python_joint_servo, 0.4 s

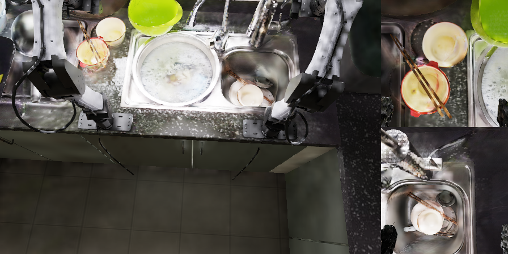R joints -14 78 100 -85 -7 -11, 276 -354 304, 47 1 -88, -1 -100 -2, 92. L joints 8 77 93 -80 5 10, 285 338 274, 43 -2 -90, -5 -100 0, 90. Camera -349 -32 981, 33 2 -94, 6 -100 0
right.servo_j([-0.246, 1.355, 1.742, -1.480, -0.123, -0.198])
right.gripper.move(0.092)
left.servo_j([0.148, 1.347, 1.621, -1.397, 0.093, 0.168])
left.gripper.move(0.090)

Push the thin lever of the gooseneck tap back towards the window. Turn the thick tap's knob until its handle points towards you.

right.servo_j([-0.304, 1.495, 1.780, -1.512, -0.274, 0.106])
right.gripper.move(0.077)
left.servo_j([-0.190, 1.070, 1.081, -0.834, 0.027, -0.061])
left.gripper.move(0.065)
